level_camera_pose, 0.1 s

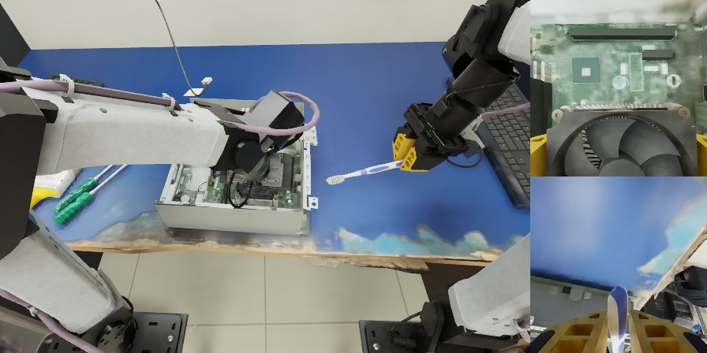R 237 407 342, -32 94 -5, 23 3 -97, 12. L -18 486 380, 8 86 51, 99 -2 -12, 80. Camera 551, -1 79 61, 100 1 0
R559602335468594495523503403012 L496621345508586551599498488080

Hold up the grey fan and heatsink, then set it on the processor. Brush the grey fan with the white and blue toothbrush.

R559602335468594495523503403000 L495625345504587549600501490040
